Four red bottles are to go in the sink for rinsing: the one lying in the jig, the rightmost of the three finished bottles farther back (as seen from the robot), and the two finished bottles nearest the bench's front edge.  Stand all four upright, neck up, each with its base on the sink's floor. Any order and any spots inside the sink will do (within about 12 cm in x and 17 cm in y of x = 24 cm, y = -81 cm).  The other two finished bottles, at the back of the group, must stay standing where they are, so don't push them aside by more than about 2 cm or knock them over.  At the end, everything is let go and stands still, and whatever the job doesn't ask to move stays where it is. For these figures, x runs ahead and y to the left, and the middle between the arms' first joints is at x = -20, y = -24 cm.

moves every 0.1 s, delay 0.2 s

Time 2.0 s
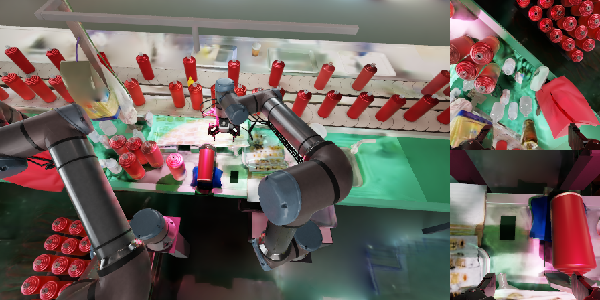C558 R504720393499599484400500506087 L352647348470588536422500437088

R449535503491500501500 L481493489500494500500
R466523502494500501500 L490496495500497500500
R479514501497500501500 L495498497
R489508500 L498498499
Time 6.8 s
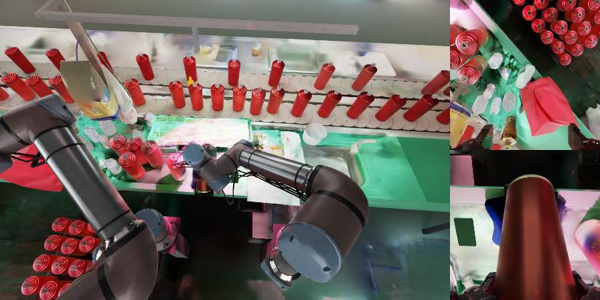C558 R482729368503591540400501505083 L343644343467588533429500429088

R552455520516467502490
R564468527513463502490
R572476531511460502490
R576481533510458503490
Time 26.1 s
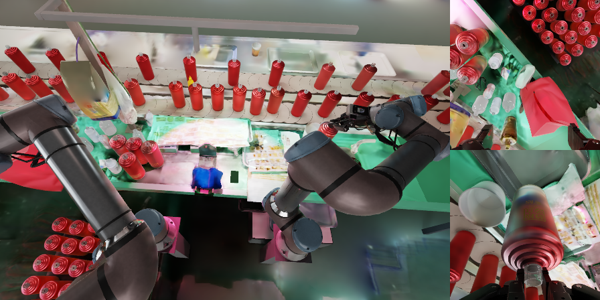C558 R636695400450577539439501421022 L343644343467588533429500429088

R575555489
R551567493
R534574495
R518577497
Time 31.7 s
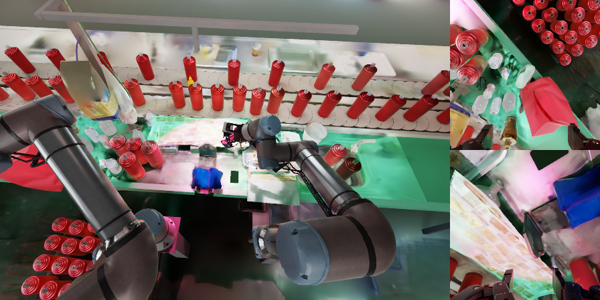C558 R504711392448577537442500419048 L343644343467588533429500429088

R373498497501499501500
R373498497
R373499497
R374501499
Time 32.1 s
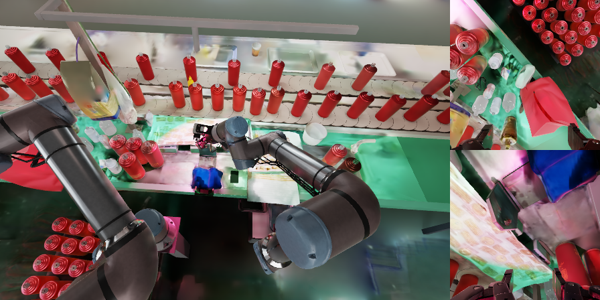C558 R474710391448577537442500418048 L343644343467588533429500429088

R374503501
R382506503
R390508505
R412508504
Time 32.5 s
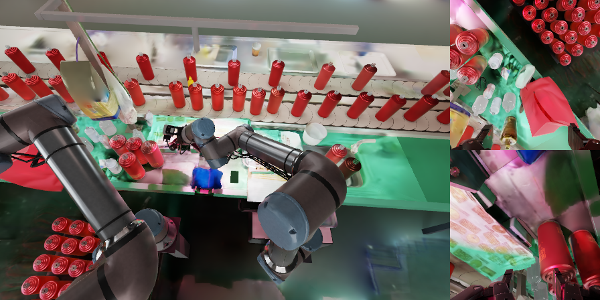C558 R443710390447577537443500418048 L343644343467588533429500429088

R432508504
R456505502
R474504501
R486502501
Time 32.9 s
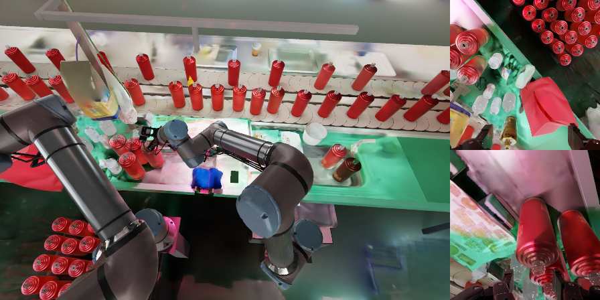C558 R421712390447577537443500418048 L343644343467588533429500429088

R493501500
R497500500
hold
hold
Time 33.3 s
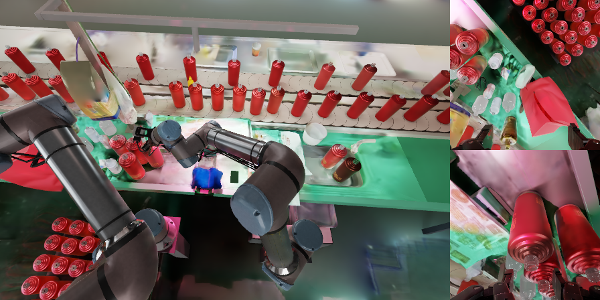C558 R416713390447576537443500418048 L343644343467588533429500429088

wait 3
R497504502
R494509505
R487517510
R482524514
R481526515
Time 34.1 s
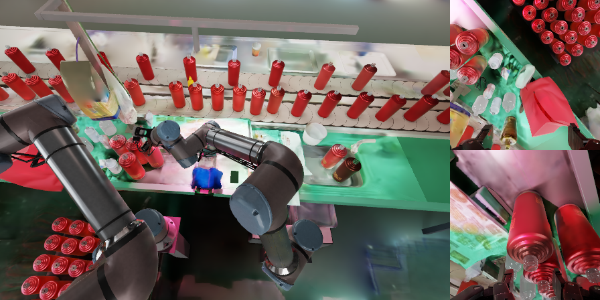C558 R415714390447577537443500418048 L343644343467588533429500429088

R481527514
R485522512
R488518509
R492512506500500500460
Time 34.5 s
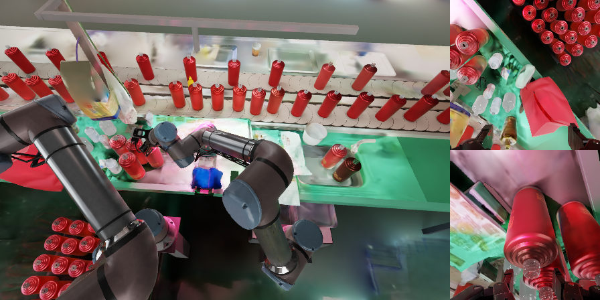C558 R411720394447577537443500418048 L343644343467588533429500429088

R494508504500500500460
R497504502500500500460
R498502502
R499501501500500500461
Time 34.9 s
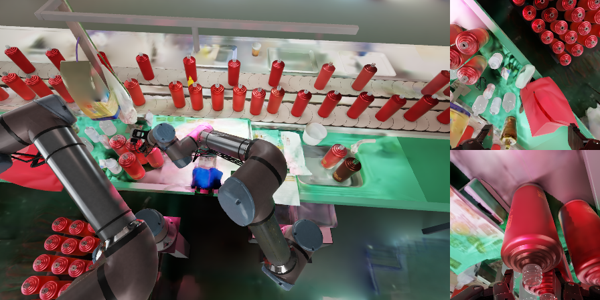C558 R409723395447577537443500418044 L343644343467588533429500429088

R499500501500500500475
R500500500500500500478
R500500500500500500478
R500500500500500500478
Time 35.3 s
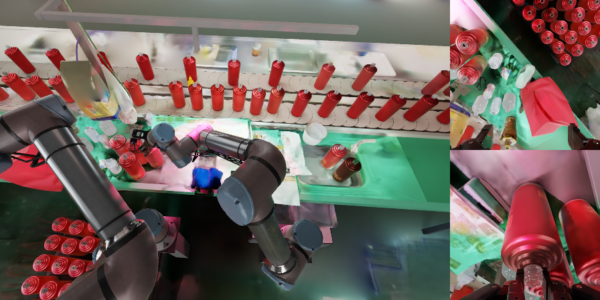C558 R408723395447577537442500418022 L343644343467588533429500429088

hold
R500494500
R500487500
R502470499
R504453498
R511434496
R519422493
R529424489
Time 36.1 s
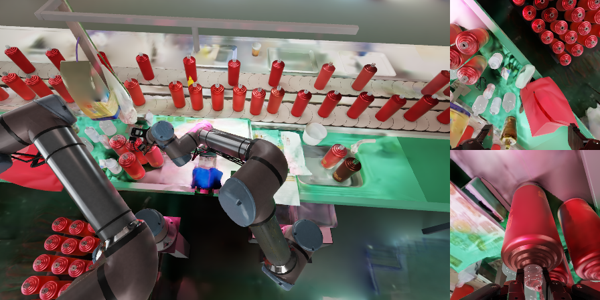C558 R409719395448577536442500418022 L343644343467588533429500429088

R537429486
R546439482
R555450479
R550461481
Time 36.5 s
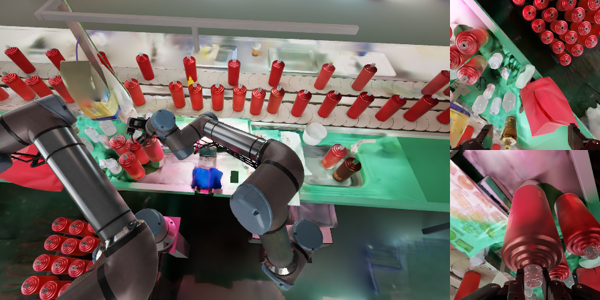C558 R414702393448577537442500418022 L343644343467588533429500429088

R543470484
R529480489
R518487493
R510491496
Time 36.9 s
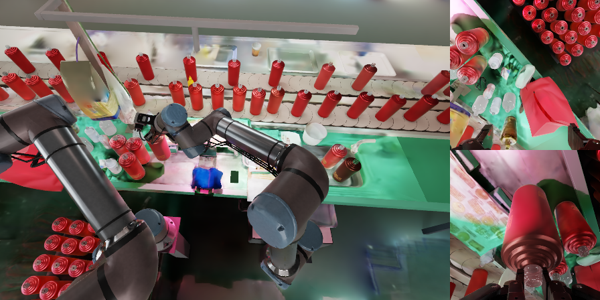C558 R426693389448577537442500418022 L343644343467588533429500429088

R505494498
R502496499
R500497500
R499499500
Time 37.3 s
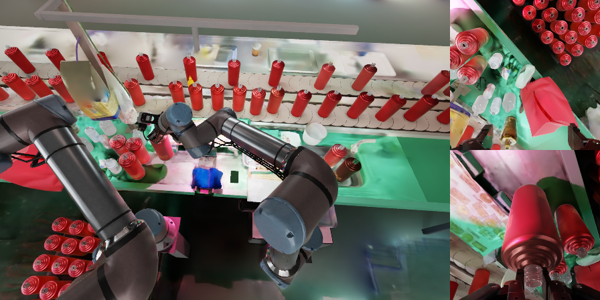C558 R430690388448577537442500418022 L343644343467588533429500429088

hold
hold
hold
hold
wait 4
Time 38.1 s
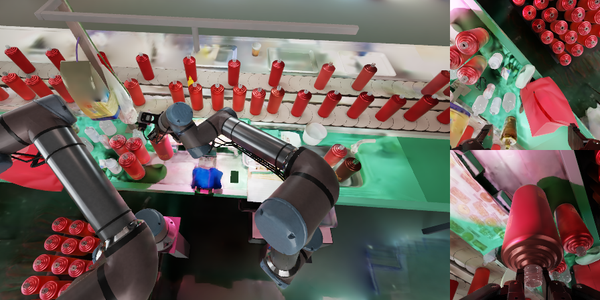C558 R430689388447577537443500418022 L343644343467588533429500429088

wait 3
R508500499
R515499498
R536499495
R554497492
R577496490
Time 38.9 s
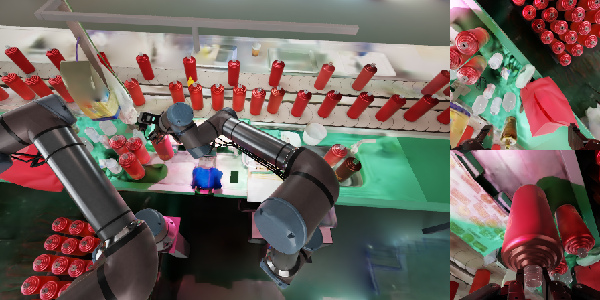C558 R431690388448577537442500418022 L343644343467588533429500429088

R594496487
R607497487500501500490
R614498486
R617499486
